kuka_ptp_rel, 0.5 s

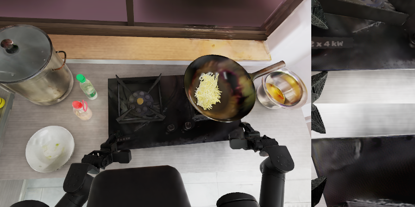R joints 20 -32 -29 -86 63 -27 53, 314 -570 89, 37 -11 -92, 93 8 37, 81. L joints 26 27 -29 -127 -57 29 -46, 276 76 104, 42 -39 -82, -91 -9 -41, 83. Camera 142 -9 1076, 33 -8 -94, -3 -100 8

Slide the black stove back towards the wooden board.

R: PTP_REL {A1 -1.10, A2 -0.33, A3 1.52, A4 0.12, A5 -0.31, A6 1.41, A7 -0.87}
R: GRIP(79.9)
L: PTP_REL {A1 -1.04, A2 -0.05, A3 0.23, A4 0.99, A5 0.62, A6 -0.76, A7 -0.27}
L: GRIP(79.9)
